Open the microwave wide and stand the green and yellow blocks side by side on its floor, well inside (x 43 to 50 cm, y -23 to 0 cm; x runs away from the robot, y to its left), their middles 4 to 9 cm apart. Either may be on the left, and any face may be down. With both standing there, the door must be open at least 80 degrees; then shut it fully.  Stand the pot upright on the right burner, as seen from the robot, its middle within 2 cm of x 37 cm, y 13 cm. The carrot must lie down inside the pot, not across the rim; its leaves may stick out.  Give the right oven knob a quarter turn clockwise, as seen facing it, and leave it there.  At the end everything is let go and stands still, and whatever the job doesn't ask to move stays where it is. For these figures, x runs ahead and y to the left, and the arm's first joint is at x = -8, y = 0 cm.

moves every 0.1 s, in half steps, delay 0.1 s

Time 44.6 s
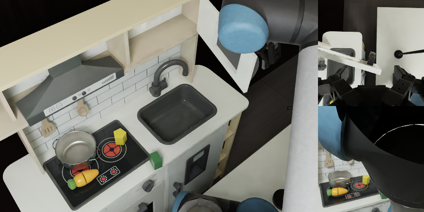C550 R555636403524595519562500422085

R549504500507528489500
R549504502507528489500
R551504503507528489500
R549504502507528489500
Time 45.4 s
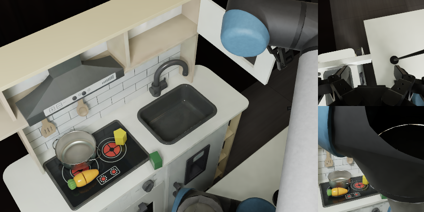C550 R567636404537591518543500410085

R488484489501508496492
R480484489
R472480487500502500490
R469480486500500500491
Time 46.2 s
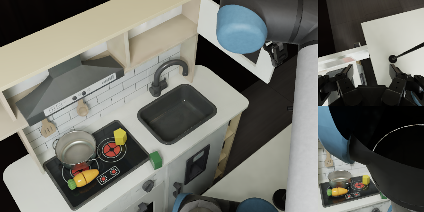C550 R562631401539591517540500408068

R463474484498500500491
R463474484498500500491
R463476484500500500490
R463476482500500500492
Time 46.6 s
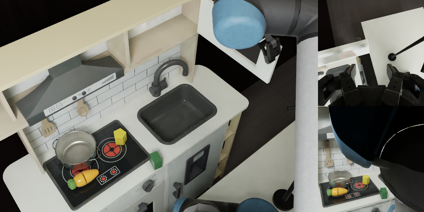C550 R557627399539591517540500408058

R461476482500500500492
R467478485498500500492
R476484490
R485490494
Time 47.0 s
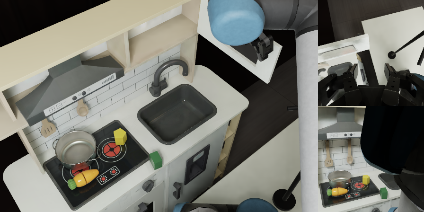C550 R553624397539591517540500408050

R493496496
R496500499
hold
hold
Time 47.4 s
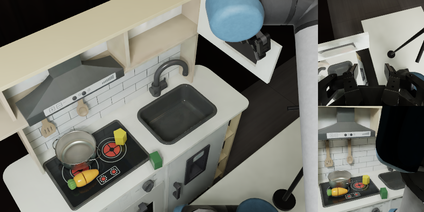C550 R552624397539591517540500408050

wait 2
R498506501502498500500
R492516508502492500500
R480532515504484501500
R465554526504472499500
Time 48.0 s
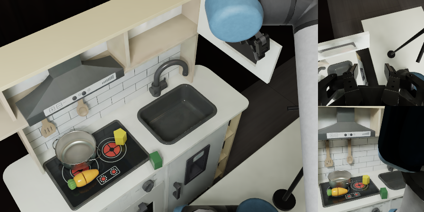C550 R551625397539591517541500409050

R447576532506460500500
R429600538509450498500
R414622538511440499500
R399640532513430497500
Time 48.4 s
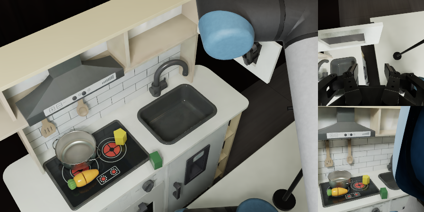C550 R545634402535590526556502417050

R387658523515424498500
R378670508517418496500
R372682492518414494500
R371688473520410493500
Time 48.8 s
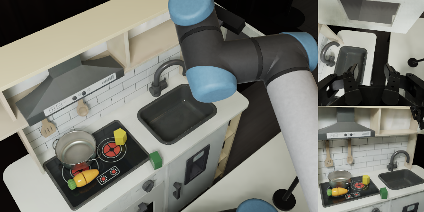C550 R531653405526587541579505439050

R374690454521410491500
R380688437523410491500
R390684421523412491500
R404676408525416492500
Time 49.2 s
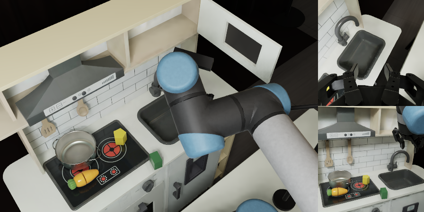C550 R516676400511583555596506473050

R418664399525422492500
R433648397525428492500
R449630400522436493500
R461610410520446495500
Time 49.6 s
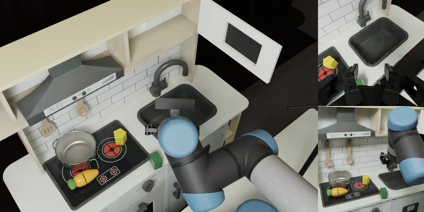C550 R506695388494577564600503506050

R474588423516456496500
R484562442511468497500
R491540461509480498500
R496522476504488499500
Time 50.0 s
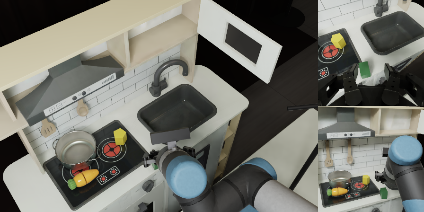C550 R503705380484573567597500523050

R497512487502494500500
R500506494
R499502498
hold
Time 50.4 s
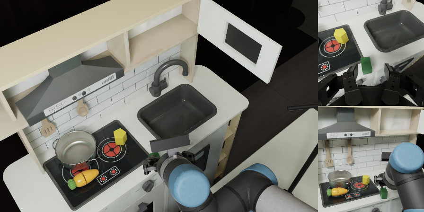C550 R503707378483572567597500525050

hold
hold
hold
R497510505497494497500
R493520511491490496500
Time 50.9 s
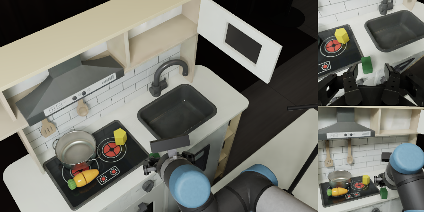C550 R503707378482572567597500526050

R488528515487484495500
R485534517481482493500
R485536519479480493500
R485536519479480493500
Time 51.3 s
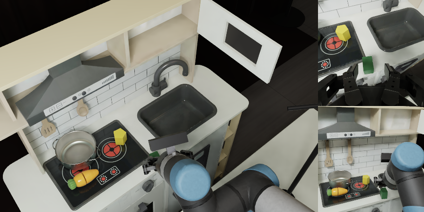C550 R501710380480576561595500532050

R485534519481482493500
R490524516487486495500
R490522514489490495500
R493522513491492496500
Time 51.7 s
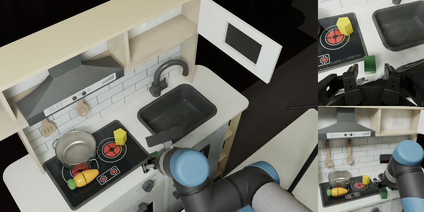C550 R500714382478581555592500538050

R493522511493494496500
R493520511492494498500
R493520511494494499500
R493518511494494499500
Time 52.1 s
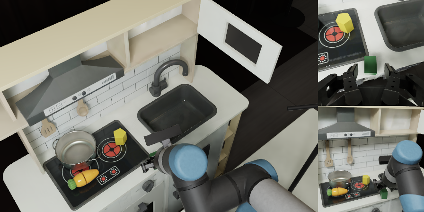C550 R499716383477583551591500541050

R494518509494496499500
R496514507
R497514505
R499514506
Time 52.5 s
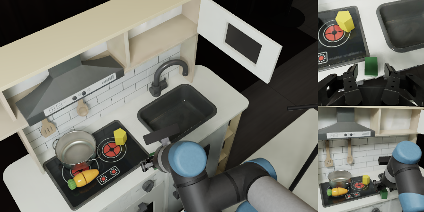C550 R499718384476584550590500543050

R499514504
R499514504
R499514504
R499512504
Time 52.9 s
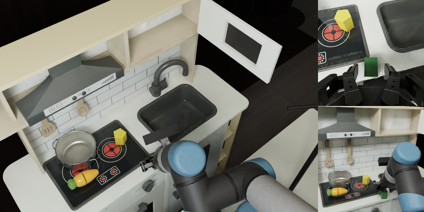C550 R498719384476584549590500543050

R500512502
R500510502
R500510502
R498510501
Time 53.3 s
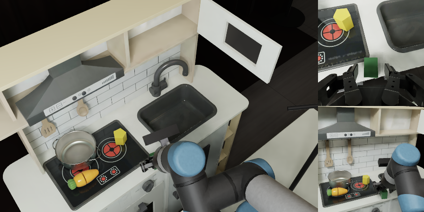C550 R498720385476584549590500543050

R498512501
R498512501
R500512502
R500512502
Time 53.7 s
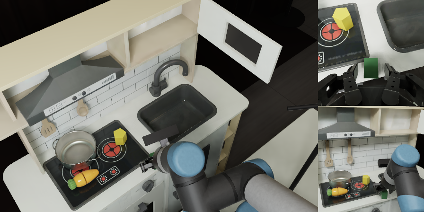C550 R498721385476584549590500543050

R500510502
R500508502
R500506502
R500506500
